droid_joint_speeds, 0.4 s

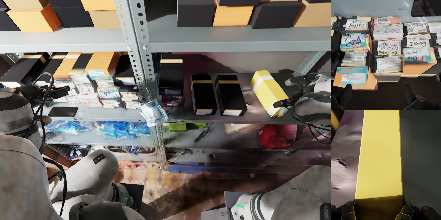R joints 41 -23 -74 -154 -28 167 -21, 465 -491 77, 44 4 -90, 19 -98 5, 61. L joints 50 -56 -2 -168 -67 134 -92, 350 520 278, 84 -1 -54, 0 100 0, 89. Camera -46 39 711, 58 7 -81, 8 -100 -4

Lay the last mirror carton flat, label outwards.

[-1.04, 0.18, 1.03, -0.26, -0.64, 0.23, 0.84, 0.76, 0.00, 0.00, 0.00, 0.00, 0.00, 0.00, 0.00, 0.00]
